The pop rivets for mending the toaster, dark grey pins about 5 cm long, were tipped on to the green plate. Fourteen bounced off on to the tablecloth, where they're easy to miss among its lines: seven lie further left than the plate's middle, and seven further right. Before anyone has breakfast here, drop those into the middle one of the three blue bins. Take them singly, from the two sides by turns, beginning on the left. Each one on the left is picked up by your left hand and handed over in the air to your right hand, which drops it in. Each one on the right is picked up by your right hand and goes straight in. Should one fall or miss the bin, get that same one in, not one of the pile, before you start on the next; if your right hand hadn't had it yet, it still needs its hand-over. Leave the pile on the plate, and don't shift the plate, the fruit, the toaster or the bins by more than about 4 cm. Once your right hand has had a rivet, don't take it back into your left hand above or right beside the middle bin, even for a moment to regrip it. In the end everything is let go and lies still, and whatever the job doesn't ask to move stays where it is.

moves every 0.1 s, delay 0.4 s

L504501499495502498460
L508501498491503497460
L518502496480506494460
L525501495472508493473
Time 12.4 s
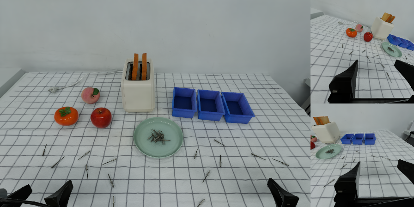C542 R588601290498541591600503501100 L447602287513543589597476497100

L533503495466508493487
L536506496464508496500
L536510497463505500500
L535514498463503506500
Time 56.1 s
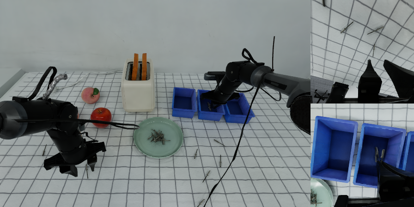C542 R568622378497595530600501506001 L456622306501600497592500538038

hold
hold
hold
R500500499500500500520
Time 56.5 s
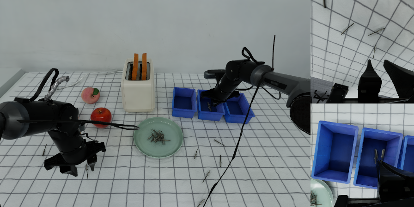C542 R568621379498594533600500507001 L456622306500600497592501538038

R500499499500500500520
R501490494499499500512
R501480489498497499500
R502472468494488497500
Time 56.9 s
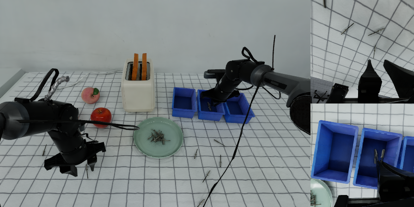C542 R568621379498594533600499508007 L456622306500600497592501538038

R502467450490479496500
R503480434487472494519
R503495426484470494519
R505511424484470494508
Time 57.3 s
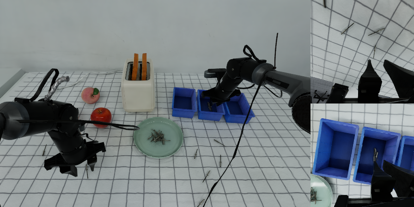C542 R569616376499595530599497513019 L456622306500600497592501538038

R505519424484470494500
R503524434485473495500
R502527444487475496500
R500525464490482497500
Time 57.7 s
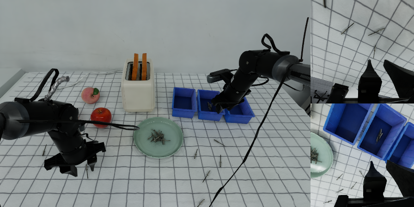C542 R570611354499599515589494545037 L456622306500600497592501538038

R499521479494487498500
R499512493498494500500
R500508497499497500500
R500506497
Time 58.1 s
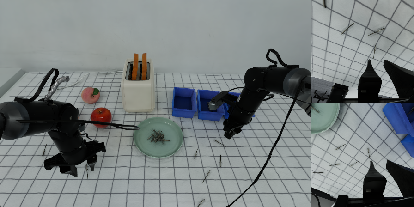C542 R572619334502600498572500569037 L456622306500600497592501538038

R500505497
R500506497
R500506497
R500505497
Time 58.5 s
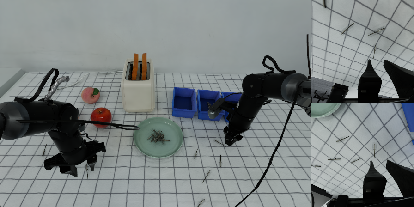C542 R571621333502600498568500573037 L456622306500600497592501538038

R500503498
hold
hold
hold
R498505501500499500485
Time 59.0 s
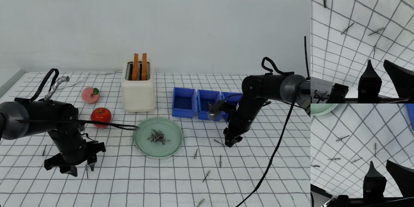C542 R572622333502600497568501573037 L456622306500600497592501538038

R496510502500497500485
R494517503500496500492
R493521503500495500500
R494518503500496500500
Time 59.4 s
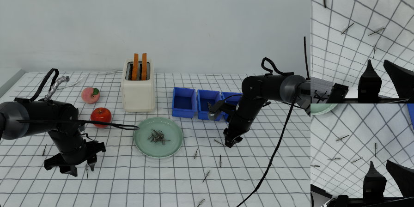C542 R572623333502600497568501573030 L456622306500600497592501538038

R496514502500497500500
R498510501
R499509501
R499506501500499501478
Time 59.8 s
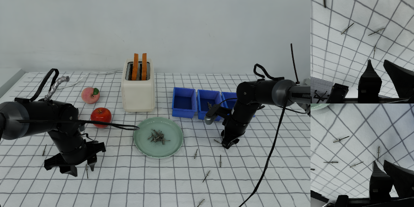C542 R570629333503600496565501576022 L456622306500600497592501538038

R499505501500499501478
R500505498500500500492
R500505497
R500505497
